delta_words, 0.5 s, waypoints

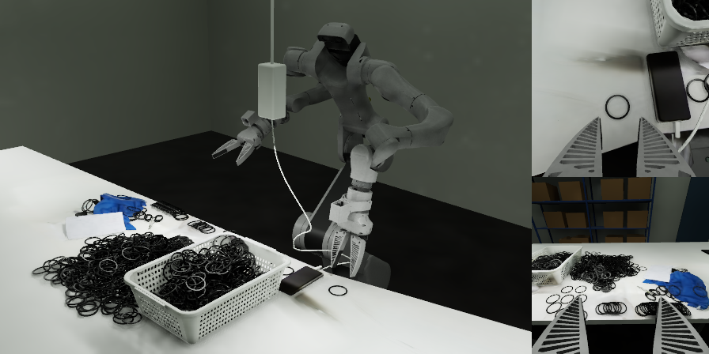R -150 662 2018, -62 38 -69, -74 2 67, 119. L 229 812 1452, -17 97 -15, -66 0 75, 63. Camera 879, 0 34 94, 100 0 0

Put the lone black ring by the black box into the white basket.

L left 21 down 45 near 27 tipaway 3 tipright 3 open 1
